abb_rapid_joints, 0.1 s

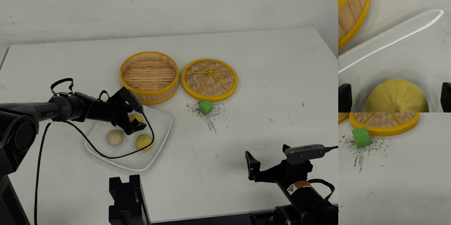R joints 2 1 1 1 26 -2, 167 -286 120, 91 8 -41, 9 -100 0, 100. L joints -20 110 -58 -73 29 106, 371 63 42, 30 -59 -75, -89 -46 1, 75. Camera -114 4 721, 59 -6 -81, -10 -99 0
T_ROB_R: MoveAbsJ [2.4,0.6,0.8,1.4,26.4,-1.9], vmax, fine, tool0;
T_ROB_R: g_MoveTo 99.8;
T_ROB_L: MoveAbsJ [-20.3,110.1,-58.2,-73.4,29.2,105.9], vmax, fine, tool0;
T_ROB_L: g_MoveTo 75.2;

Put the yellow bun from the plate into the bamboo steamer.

T_ROB_L: MoveAbsJ [-20.4,108.6,-58.6,-70.2,29.8,102.2], vmax, fine, tool0;
T_ROB_L: g_MoveTo 76.5;
